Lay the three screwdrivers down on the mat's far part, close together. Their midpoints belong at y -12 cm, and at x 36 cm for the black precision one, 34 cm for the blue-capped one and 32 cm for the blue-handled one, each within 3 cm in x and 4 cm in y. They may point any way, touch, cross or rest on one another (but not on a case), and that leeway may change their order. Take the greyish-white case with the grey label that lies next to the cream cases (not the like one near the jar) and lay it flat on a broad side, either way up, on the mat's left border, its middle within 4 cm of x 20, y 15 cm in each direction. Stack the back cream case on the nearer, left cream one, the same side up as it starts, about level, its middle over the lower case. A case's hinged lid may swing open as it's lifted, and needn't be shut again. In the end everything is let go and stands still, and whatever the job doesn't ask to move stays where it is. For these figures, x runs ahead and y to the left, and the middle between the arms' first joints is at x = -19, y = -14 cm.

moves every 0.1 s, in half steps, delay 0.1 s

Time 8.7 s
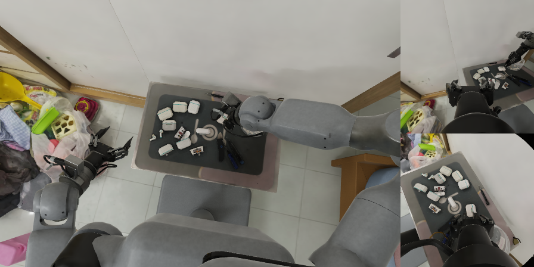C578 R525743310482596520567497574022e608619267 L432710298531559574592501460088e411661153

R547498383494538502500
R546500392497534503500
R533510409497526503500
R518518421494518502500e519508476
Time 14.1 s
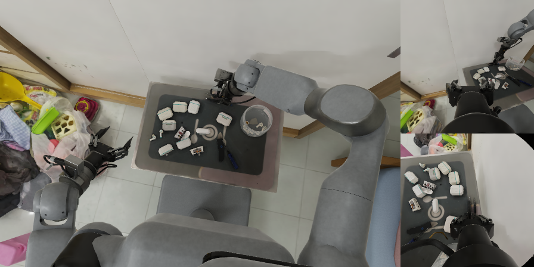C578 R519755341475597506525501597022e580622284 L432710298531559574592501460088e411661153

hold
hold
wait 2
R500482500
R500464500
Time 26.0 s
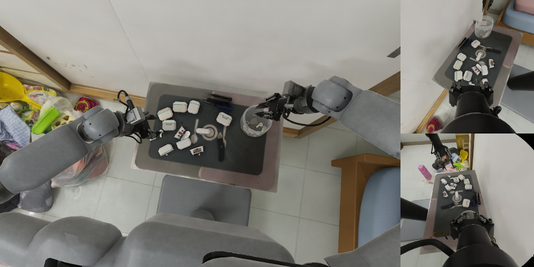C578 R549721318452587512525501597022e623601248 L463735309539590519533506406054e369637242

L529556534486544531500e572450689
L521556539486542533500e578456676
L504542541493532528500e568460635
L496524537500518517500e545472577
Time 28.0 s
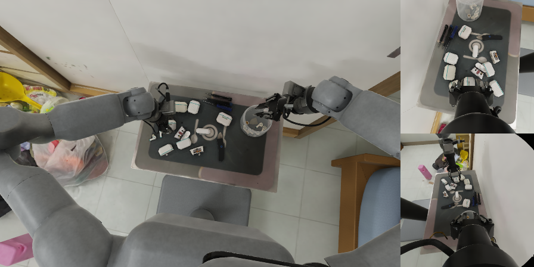C578 R549721318452587512525501597022e623601248 L472755314526597501506500400054e386634275

hold
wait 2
L500500500500500500466
L500500500500500500467
L500500500500500500477
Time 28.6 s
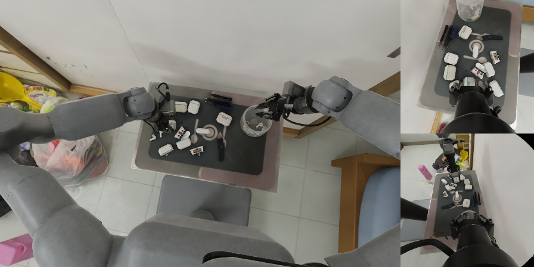C578 R549721318452587512525501597022e623601248 L472755314526597502506500400044e386634275

L500500500500500500477
L500500500500500500477
L500484500
L500470500
L481448505500490500490
L464432511502478499490
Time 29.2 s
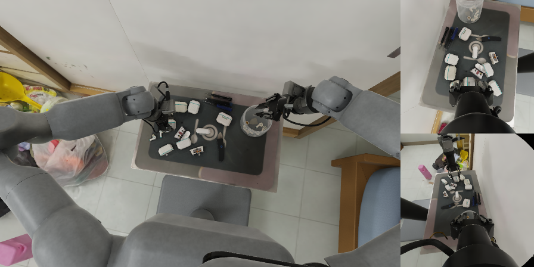C578 R549721318452587512525501597022e623601248 L471750314525597502508500400044e384631274

L447450517502464499490
L442476517502454499490
L430502512501452502490
L430510512499454503490
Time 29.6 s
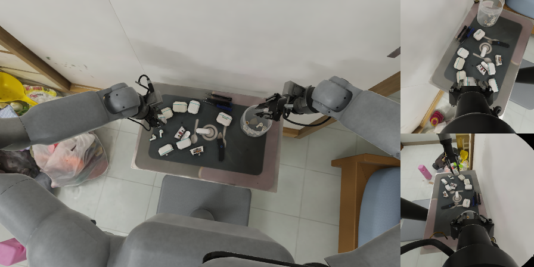C578 R549721318452587512525501597022e623601248 L460744318524596511539501408044e379624268

L445528507498466501490e491492488
L458542509501478502490
L475546503499490503490
L492542496
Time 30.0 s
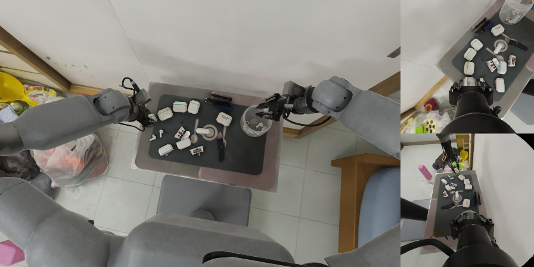C578 R549721318452587512525501597022e623601248 L451751320521597515555501416044e378622266

L499528496
L497520497e513488519
L497510499e510486516
L496502501
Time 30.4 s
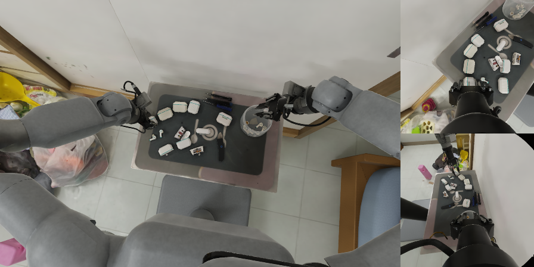C578 R549721318452587512525501597022e623601248 L452755319521597514554500416044e380623269

hold
hold
hold
L500500500500500500517
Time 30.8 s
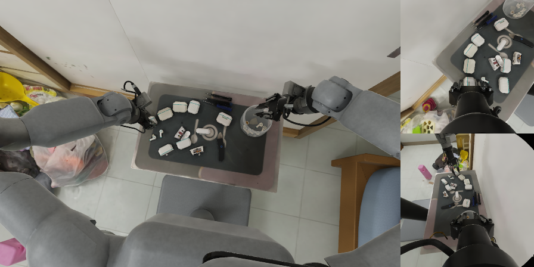C578 R549721318452587512525501597022e623601248 L451755320521597514554500416044e380622270

L500500500500500500517
L500500500500500500514
hold
hold
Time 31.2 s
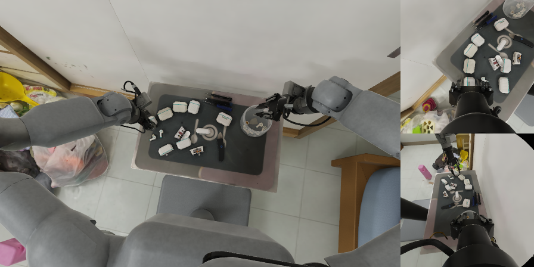C578 R549721318452587512525501597022e623601248 L451755320521597514554500416060e380622269

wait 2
L500484500
L500468500
L519446510502510499500
L538430522501522497500
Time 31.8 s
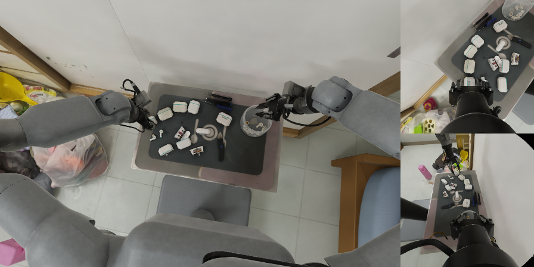C578 R549721318452587512525501597022e623601248 L452750320521597513552501415060e381619271

L559446534501536497500e539454550
L566474542502546499500e566454576
L559494540501552504500
L554502542501550502500
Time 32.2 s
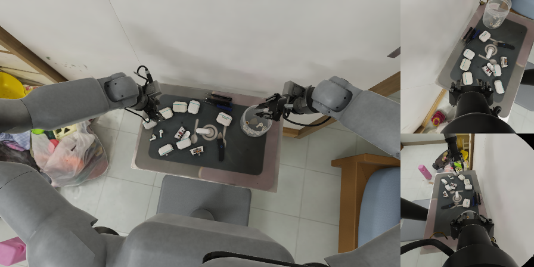C578 R549721318452587512525501597022e623601248 L465743327526596506522500403060e389613280

L552508539501540502500
L545514537501532502500
L533516522498522501500
L516514515499510503500
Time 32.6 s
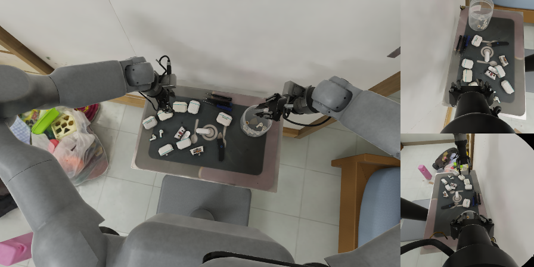C578 R549721318452587512525501597022e623601248 L476744334527596500497501400060e401612290

L504510505
L501504497
L499504496
L499502496
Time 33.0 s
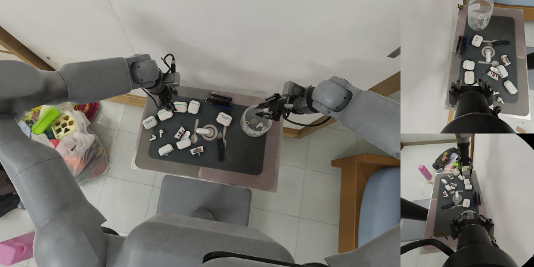C578 R549721318452587512525501597022e623601248 L476745334526597499496500400060e405613293

L499502496
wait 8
L508514499
L516528498
L519540500
L515544501502502499500
L509534501
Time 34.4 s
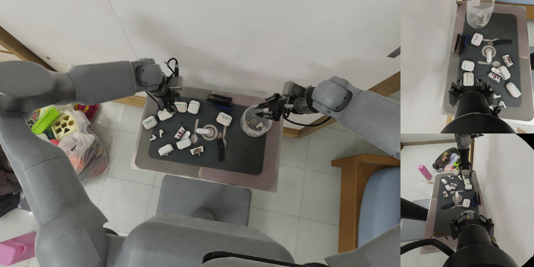C578 R549721318452587512525501597022e623601248 L479752333526597499495500400060e407616294

L505522502
L503508508
L504502505
L504498505
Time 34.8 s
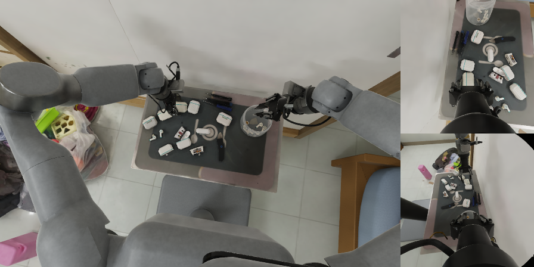C578 R549721318452587512525501597022e623601248 L479755333525597499495500400060e409619295

L504498505
L504498505
L504498505
L504498505
L503498503
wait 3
L501500502500500500460
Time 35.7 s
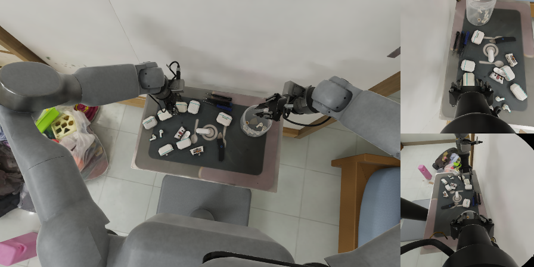C578 R549721318452587512525501597022e623601248 L479755334526597499495501400060e409619295

L500500500500500500460
L500500500500500500472
L500500500500500500477
L500500500500500500477
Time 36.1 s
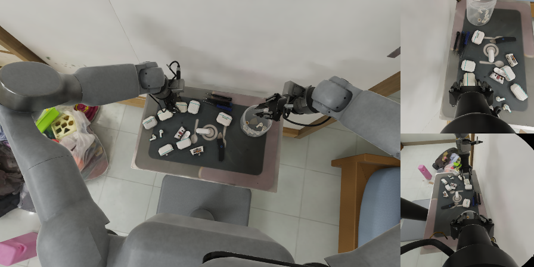C578 R549721318452587512525501597022e623601248 L479755334526597500495501400044e408618295

L499500498500500500477
L499482498
L499466498
L483444495500484500490
L470432487500470500490
L461452480499458498490
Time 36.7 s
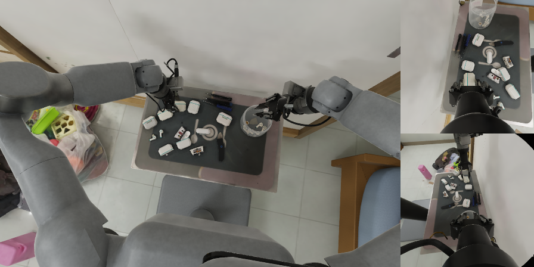C578 R549721318452587512525501597022e623601248 L476746333525597502506501400044e402615291

L461476474499450498490
L452502466499456498490
L453514464499466498490e459500464
L465528472497482499490e490492489
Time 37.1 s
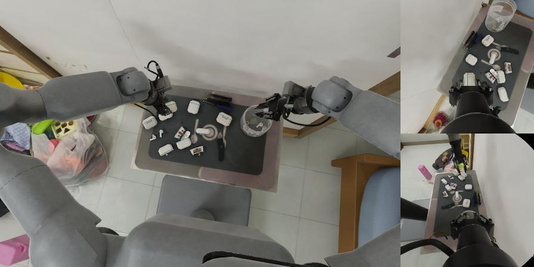C578 R549721318452587512525501597022e623601248 L467745328524596511538501407044e392615283

L479536484
L490530495
L494522496
L497510499e516490514
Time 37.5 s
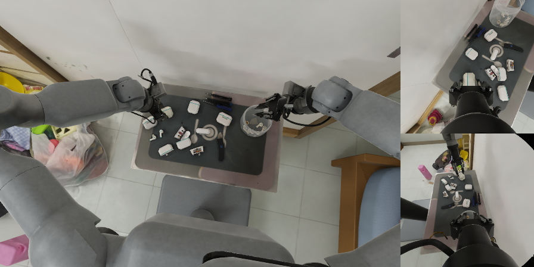C578 R549721318452587512525501597022e623601248 L465750326524596510539500408044e391615282

L498504501e512486510
L494500502
hold
hold
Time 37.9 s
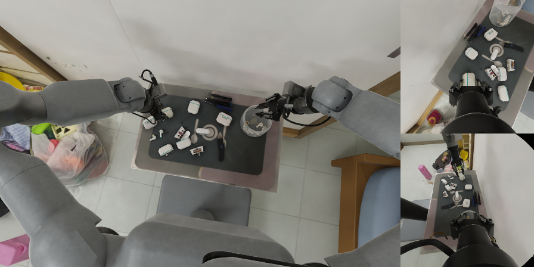C578 R549721318452587512525501597022e623601248 L465751326524596510539500408044e393614284

hold
L498500501501498502516
L498500501500498500516
L501500497500500500514
hold
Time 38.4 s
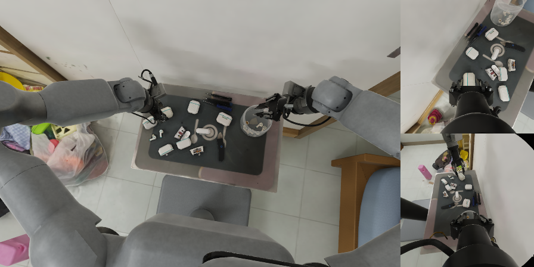C578 R549721318452587512525501597022e623601248 L464751326524597511540501408059e393614284

hold
hold
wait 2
L500482500
L500462500
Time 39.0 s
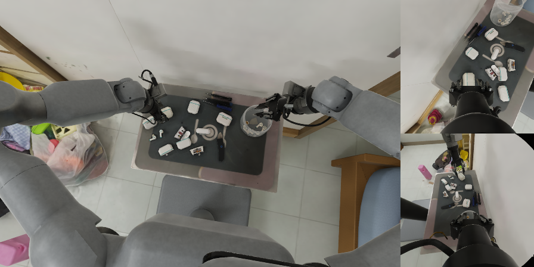C578 R549721318452587512525501597022e623601248 L464750326523597511539501408060e391612282

L488430491
L476410481e463438452
L464424471e461440444
L457446462
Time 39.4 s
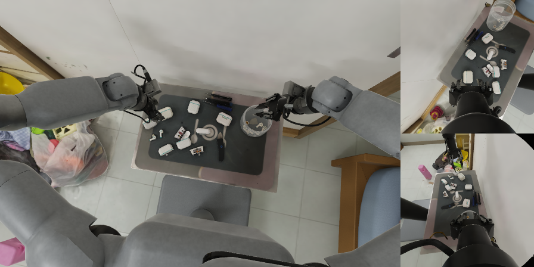C578 R549721318452587512525501597022e623601248 L460735323524596511539501408060e386605275

L462472465
L477482477
L490492489e502476495
L498498494e511476507
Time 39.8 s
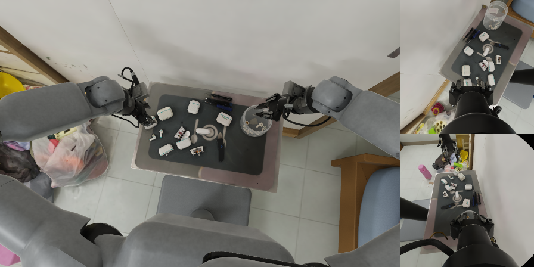C578 R549721318452587512525501597022e623601248 L454731318524596511540500408060e381601267

hold
hold
hold
hold
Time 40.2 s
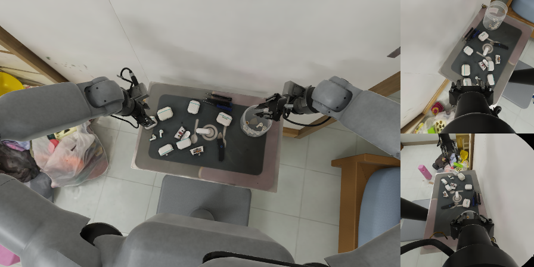C578 R549721318452587512525501597022e623601248 L454731318523597511540501408060e382599268

hold
hold
hold
hold
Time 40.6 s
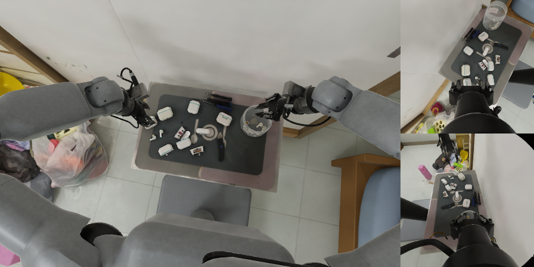C578 R549721318452587512525501597022e623601248 L454731318523597511539501408060e382599268

hold
hold
hold
hold
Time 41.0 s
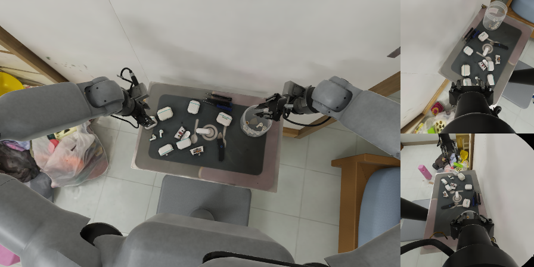C578 R549721318452587512525501597022e623601248 L454731318523597511539501408060e382599268

hold
hold
hold
hold
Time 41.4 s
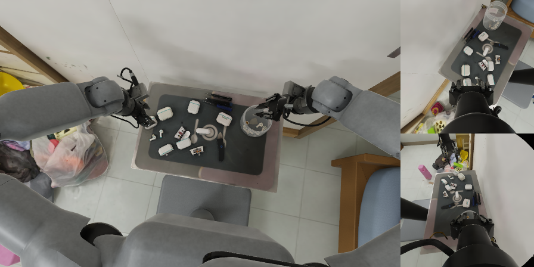C578 R549721318452587512525501597022e623601248 L454731318523597511539501408060e382599268

done
